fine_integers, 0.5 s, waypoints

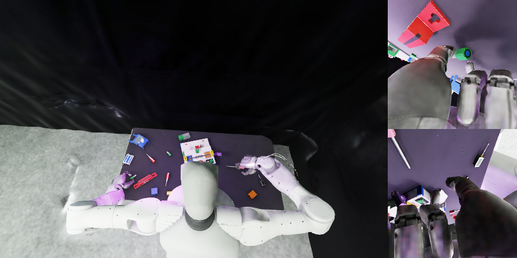R 346 -272 168, -11 14 -98, -77 -64 0, 21, tips -38 -80 198, -34 -106 195, -18 -75 99, 1 -78 91, 19 -87 80. L 277 485 19, 36 -34 -87, 69 72 0, 31, tips -44 76 197, -42 115 198, -17 75 101, 3 76 93, 21 82 84. Camera -86 36 1324, 53 2 -85, 8 -100 2
34560,-27225,16815,-27642,12956,2504,2140,-3792,-7966,19755,-3407,-10621,19544,-1756,-7466,9887,112,-7829,9054,1933,-8684,8012,27692,48530,1876,9821,24517,-2590,3094,-4401,7608,19735,-4232,11494,19764,-1658,7480,10082,284,7553,9271,2060,8247,8411

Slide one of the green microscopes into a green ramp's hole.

34500,-27182,16795,-27704,12830,2505,2307,-3757,-8049,19719,-3365,-10497,19488,-1756,-7465,9888,112,-7829,9054,1933,-8685,8012,28106,48362,1276,9896,24493,-2626,986,-3940,8479,19347,-3959,10743,19465,-1658,7480,10082,284,7553,9271,2060,8247,8411
